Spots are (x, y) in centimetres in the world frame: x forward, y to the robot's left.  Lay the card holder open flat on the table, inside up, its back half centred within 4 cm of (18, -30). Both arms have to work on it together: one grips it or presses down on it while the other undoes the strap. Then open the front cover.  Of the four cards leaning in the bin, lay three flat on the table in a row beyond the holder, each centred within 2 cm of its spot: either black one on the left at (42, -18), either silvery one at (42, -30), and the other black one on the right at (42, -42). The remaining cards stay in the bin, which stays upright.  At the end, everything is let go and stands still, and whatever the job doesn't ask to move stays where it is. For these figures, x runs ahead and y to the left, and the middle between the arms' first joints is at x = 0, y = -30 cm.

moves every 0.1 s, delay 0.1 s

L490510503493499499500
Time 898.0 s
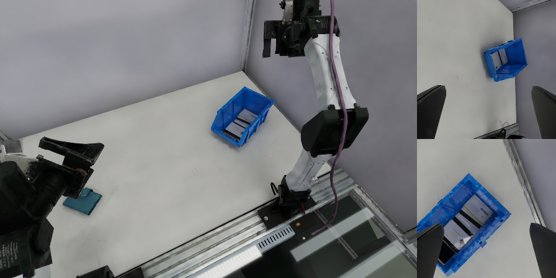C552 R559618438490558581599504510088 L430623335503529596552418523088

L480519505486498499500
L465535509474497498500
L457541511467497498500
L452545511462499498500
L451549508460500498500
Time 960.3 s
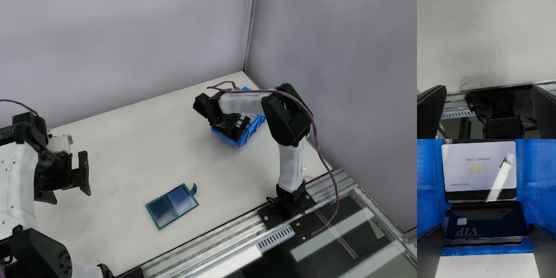C552 R524692412544575550576499435086 L405659327497599516596499526087

R506496499502503497500
R505496500502501497500
R504496501502500497500
R503496502502500497500
R503496502502500497500
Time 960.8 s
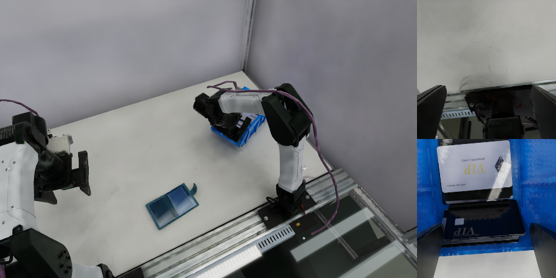C552 R525691411545575549574499433087 L405659327497599516596499526087

R503496502502500497500
R502498501
hold
hold
hold
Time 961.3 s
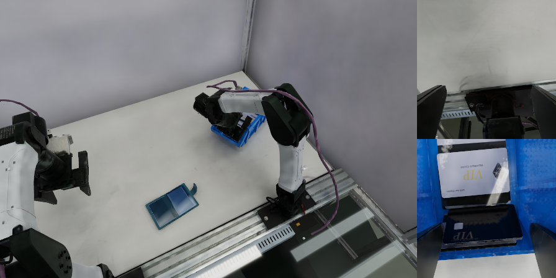C552 R526690412547572550574499432087 L405659327497599516596499526087

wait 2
R499503500
R500505500500501500500
R499507500
R499509500499502500500
R499510500
R499512500
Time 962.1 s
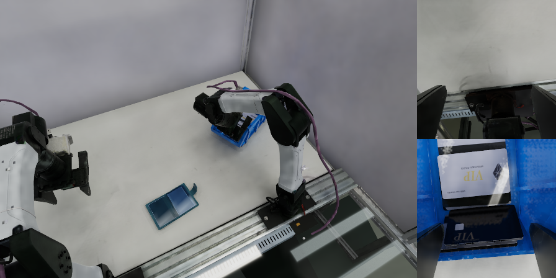C552 R526690412548572550573500431087 L405659327497599516596499526087

R499512500499502499500
R499511500
R498510500
R498508500
R499507500
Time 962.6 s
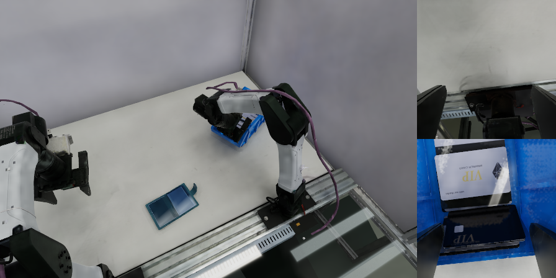C552 R526692412549572549571500430087 L405659327497599516596499526087

R499507500
R499507499
R499506499
R498504500
R498502500
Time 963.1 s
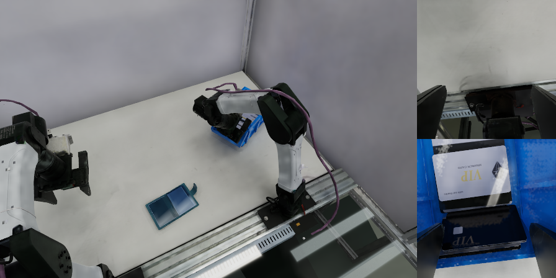C552 R526693412549572549571498430087 L405659327497599516596499526087

hold
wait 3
R500500500500501501500
R500501499501502502500
hold
hold
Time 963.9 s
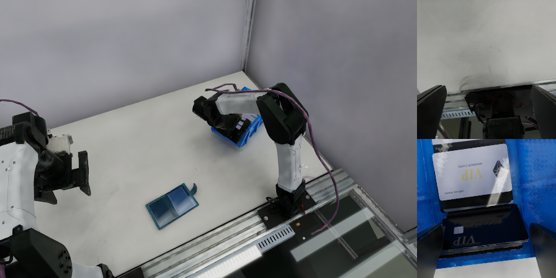C552 R526693412549572549571499429087 L405659327497599516596499526087

R501501499
R502501498
R502501498
R502501498
R502501498
R502501498
R502501498
R502501498
R502501498
R502501498
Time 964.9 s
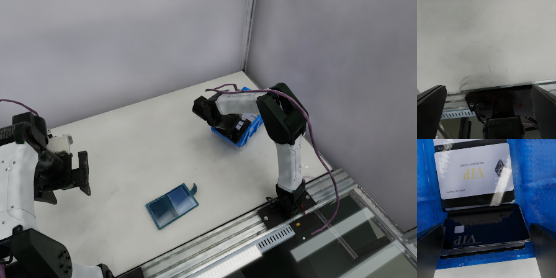C552 R526694412549572549570500429087 L405659327497599516596499526087

hold
hold
hold
hold
hold
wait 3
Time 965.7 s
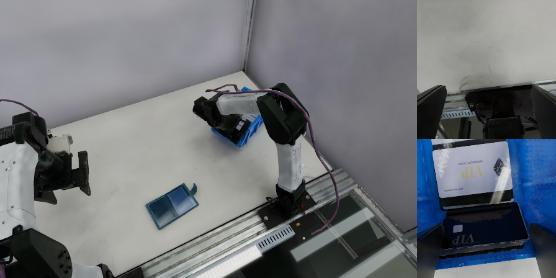C552 R526694412549572549570500429087 L405659327497599516596499526087

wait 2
R501497500
R501494501500499500500
R501492500501498501500
R500492500503498501500
R500494499503497501500
R499496500504496501500
R499498501504496500500
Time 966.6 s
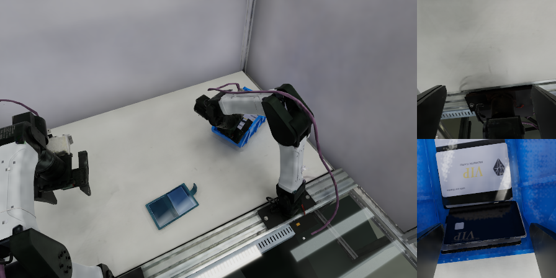C552 R526691412547572551570504429087 L405659327497599516596499526087

R498497501504496500500
R497496502505496500500
R497496502505495499500
R497496503505496499500
R498497504504497498500
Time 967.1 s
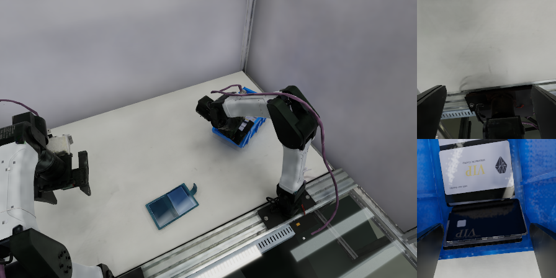C552 R526691411544572554572508431087 L405659327497599516596499526087

R498498505503497497500
R498498505503498497500
R499498505503498497500
R499498504503498498500
R499499503502499498500
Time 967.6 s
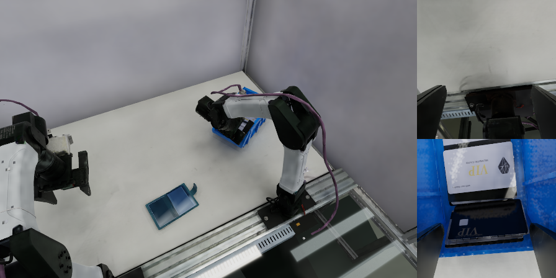C552 R526690411543571556573509432087 L405659327497599516596499526087

hold
hold
hold
hold
hold
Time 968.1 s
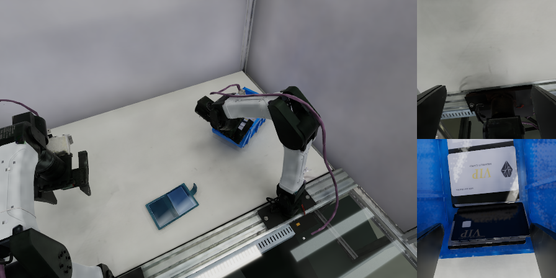C552 R526690412543569558574509433087 L405659327497599516596499526087

R500503500498499499500
R501504499497498497500
R501505499496496496500
R501506498496496495500
R500505499497497496500
R500505499497498497500
R500503500
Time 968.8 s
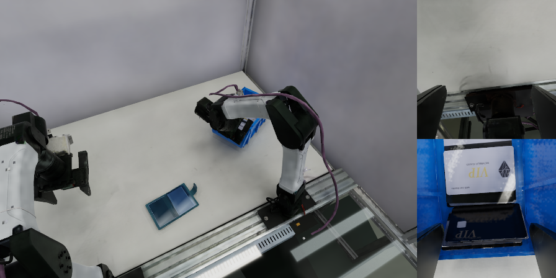C552 R526692411544569557576504436087 L405659327497599516596499526087

hold
hold
hold
hold
hold
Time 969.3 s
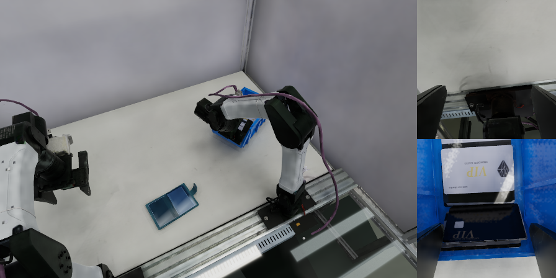C552 R526692411545569556577502436087 L405659327497599516596499526087

R499500500
R499500501
R498501501
R498501500500501501500
R498502500
R499502500
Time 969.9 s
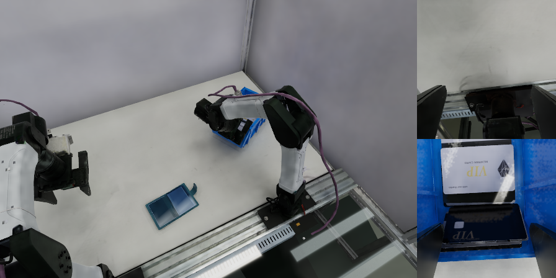C552 R526693411545569556577501436087 L405659327497599516596499526087

hold
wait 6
R498501500499499500500
R498501500
R498501501
R497500501
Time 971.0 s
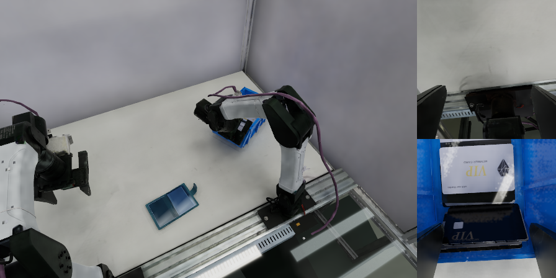C552 R526693411546570556577501436087 L405659327497599516596499526087

R497500502
R497500501
hold
hold
hold
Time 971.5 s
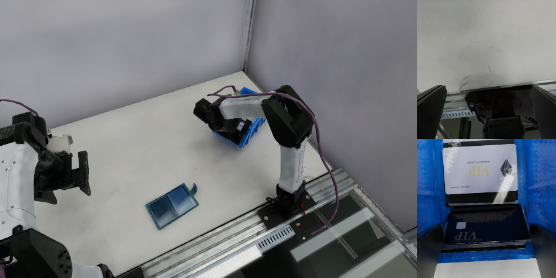C552 R526693412545569556577501436087 L405659327497599516596499526087

hold
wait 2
R499501499499498499500
hold
R499501499499498498500
R498501500499498498500
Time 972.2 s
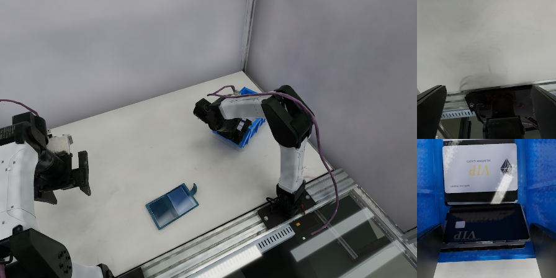C552 R526693411545570556578500437087 L405659327497599516596499526087

R498501500499498498500
R499501500499498498500
hold
hold
hold
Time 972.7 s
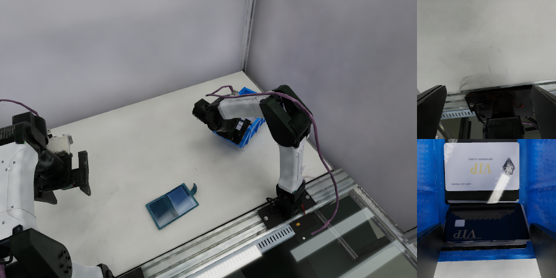C552 R525694411545570556579497439087 L405659327497599516596499526087

hold
hold
R500500500500499500492
R500500500500499500492
R500500500500500500494
R500500500500500500495
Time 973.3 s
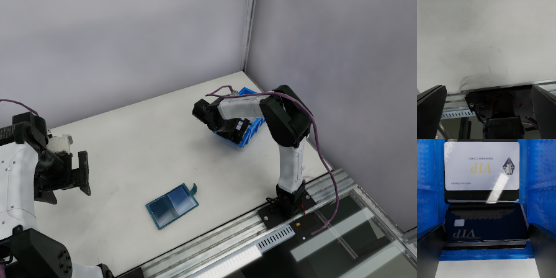C552 R525694411545570556580497440085 L405659327497599516596499526087

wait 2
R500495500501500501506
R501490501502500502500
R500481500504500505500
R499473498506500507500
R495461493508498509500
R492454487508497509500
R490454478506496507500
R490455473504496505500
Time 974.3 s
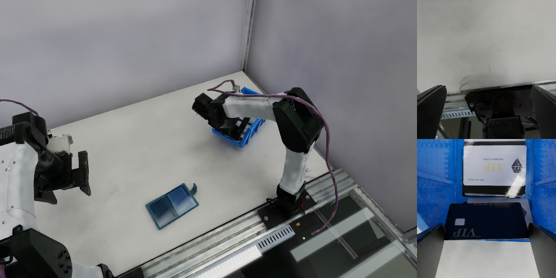C552 R522684410537569562582508443083 L405659327497599516596499526087

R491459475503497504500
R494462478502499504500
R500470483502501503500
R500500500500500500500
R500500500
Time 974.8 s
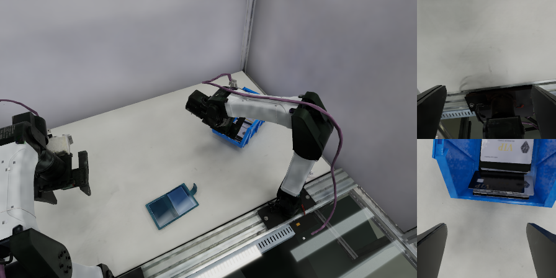C552 R515672402529569567585513449081 L405659327497599516596499526087

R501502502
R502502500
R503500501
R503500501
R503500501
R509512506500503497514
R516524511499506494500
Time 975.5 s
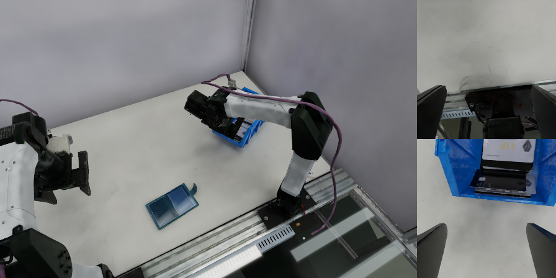C552 R515672402529569567585513450082 L405659327497599516596499526087

R521535516499507492505
R526542520499508490500
R525538521501506492500
R521528522502503494500
R516519520503501497500
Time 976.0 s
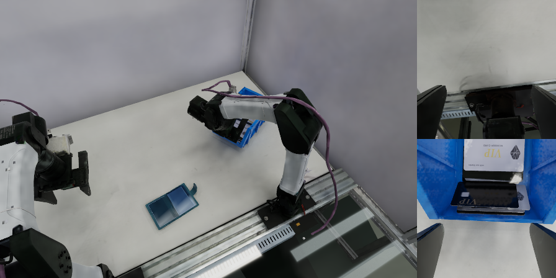C552 R520684407538569561582505444088 L405659327497599516596499526087

R514514518504500498500
R511511513503500498500
R509508507502500497500
R508505505502501497500
R508504503502501497500
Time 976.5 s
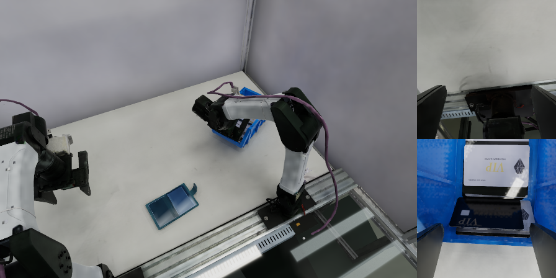C552 R522687411538568563582506444088 L405659327497599516596499526087

R509504502502501497500
R509504502501501497500
R509504501501501497500
R507502501
R504501501
